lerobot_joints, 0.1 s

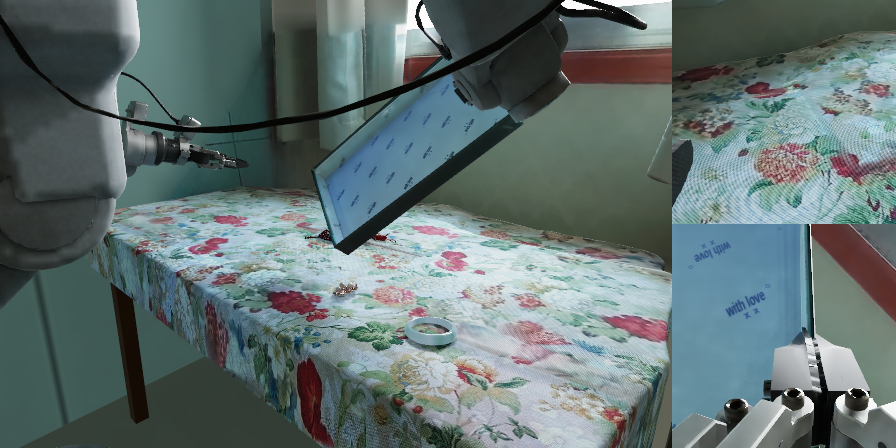R joints -13 -4 -45 110 37 25 7, 545 -301 336, 87 49 -7, 41 -64 66, 2. L joints 101 -64 -28 -128 -19 7 -9, 425 219 163, 96 -12 -24, -13 -99 -3, 100. Camera -150 -669 327, 68 68 -29, 71 -71 0
{"right_j1.pos": -13.2, "right_j2.pos": -3.6, "right_j3.pos": -44.9, "right_j4.pos": 109.5, "right_j5.pos": 36.9, "right_j6.pos": 24.9, "right_j7.pos": 6.8, "right_grip.pos": 2, "left_j1.pos": 100.8, "left_j2.pos": -63.7, "left_j3.pos": -27.6, "left_j4.pos": -127.9, "left_j5.pos": -18.8, "left_j6.pos": 6.7, "left_j7.pos": -9.0, "left_grip.pos": 100}

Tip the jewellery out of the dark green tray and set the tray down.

{"right_j1.pos": -13.1, "right_j2.pos": -2.2, "right_j3.pos": -44.7, "right_j4.pos": 105.1, "right_j5.pos": 43.2, "right_j6.pos": 24.3, "right_j7.pos": 1.0, "right_grip.pos": 0, "left_j1.pos": 100.8, "left_j2.pos": -63.7, "left_j3.pos": -27.6, "left_j4.pos": -127.9, "left_j5.pos": -18.8, "left_j6.pos": 6.7, "left_j7.pos": -9.0, "left_grip.pos": 100}
